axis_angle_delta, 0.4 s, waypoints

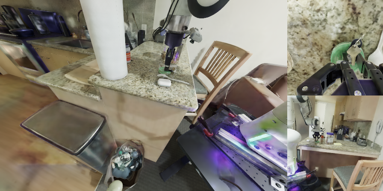R 449 227 31, 4 -4 -100, -68 73 -6, 24. Camera 97 571 239, 64 -38 -67, -47 -88 6

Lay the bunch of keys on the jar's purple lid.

position: -0.1 -0.1 5.0; rotation: 0.48 0.88 0.00 0.9; gripper: 0.0
